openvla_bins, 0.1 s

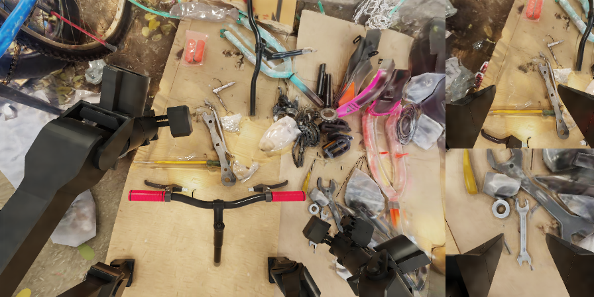R 314 249 561, 11 -3 99, 86 50 -8, 58. L -155 -66 463, 6 -28 96, 99 -12 -9, 86. Camera 637, 4 -24 -97

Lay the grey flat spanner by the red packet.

128 128 128 128 128 128 171 149 137 145 115 125 123 255
